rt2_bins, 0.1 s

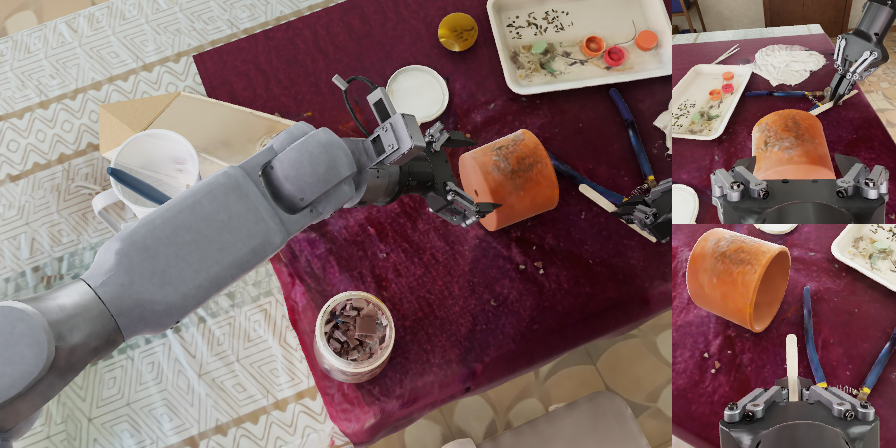R 349 -509 63, 39 19 -90, 42 -91 -1, 10. L 444 -348 125, -7 -79 -61, -100 9 0, 88. Camera 154 -20 1065, 30 -13 -94, -39 -92 0

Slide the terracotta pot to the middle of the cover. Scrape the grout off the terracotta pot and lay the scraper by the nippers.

0 127 127 124 128 126 129 255 128 129 129 128 128 128 5
